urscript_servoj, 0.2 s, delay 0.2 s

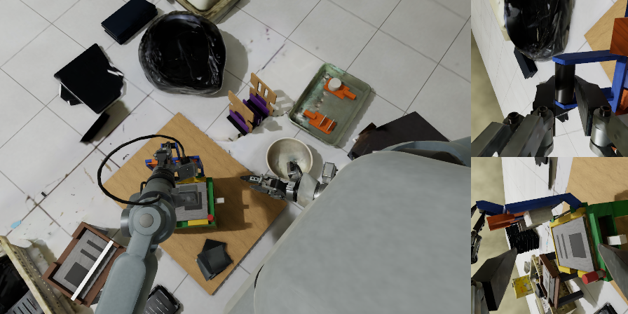R joints -116 34 3 127 113 28 -15, 243 -136 303, 83 38 -40, -37 -17 -91, 78. L joints 28 -51 33 -117 46 22 45, 468 -55 364, 57 -54 -62, -45 43 -79, 17. Camera 123 51 1200, 21 -23 -95, -75 -67 0
servoj([-2.0252, 0.5952, 0.0441, 2.2157, 1.9808, 0.4834, -0.2654]) # right
rq_move(60) # right
servoj([0.4927, -0.8876, 0.5730, -2.0385, 0.7970, 0.3763, 0.7895]) # left
rq_move(212) # left

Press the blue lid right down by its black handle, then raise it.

rq_move(59) # right
servoj([0.5943, -0.7071, 0.5527, -2.1970, 0.7804, 0.3893, 0.7240]) # left
rq_move(255) # left
